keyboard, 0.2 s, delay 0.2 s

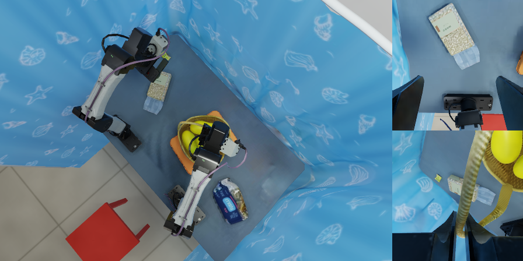R 39 1070 177, 14 84 53, -31 55 -78, 9. L -182 1039 412, 34 88 33, 69 0 -72, 87. Camera 1356, 0 99 15, 100 0 0

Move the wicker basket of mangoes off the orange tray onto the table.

R> f2 x9
